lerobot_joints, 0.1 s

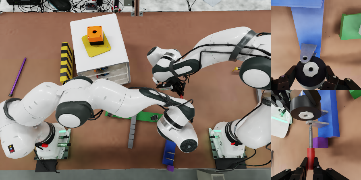R joints 28 28 21 -119 -10 98 -101, 244 -267 70, -46 -57 -68, 19 69 -70, 15. L joints -66 56 -38 -77 77 110 67, 131 -232 90, 60 -12 -79, 23 97 3, 64. Camera -98 20 1039, 36 0 -93, -1 -100 -1
{"right_j1.pos": 28.3, "right_j2.pos": 27.6, "right_j3.pos": 21.0, "right_j4.pos": -119.4, "right_j5.pos": -9.8, "right_j6.pos": 98.2, "right_j7.pos": -101.2, "right_grip.pos": 17, "left_j1.pos": -66.2, "left_j2.pos": 56.5, "left_j3.pos": -37.8, "left_j4.pos": -76.9, "left_j5.pos": 76.6, "left_j6.pos": 109.9, "left_j7.pos": 67.1, "left_grip.pos": 71}

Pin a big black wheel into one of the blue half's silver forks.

{"right_j1.pos": 28.5, "right_j2.pos": 27.6, "right_j3.pos": 20.8, "right_j4.pos": -119.4, "right_j5.pos": -9.8, "right_j6.pos": 98.1, "right_j7.pos": -101.2, "right_grip.pos": 0, "left_j1.pos": -67.6, "left_j2.pos": 58.7, "left_j3.pos": -36.6, "left_j4.pos": -74.1, "left_j5.pos": 78.1, "left_j6.pos": 111.2, "left_j7.pos": 67.2, "left_grip.pos": 27}
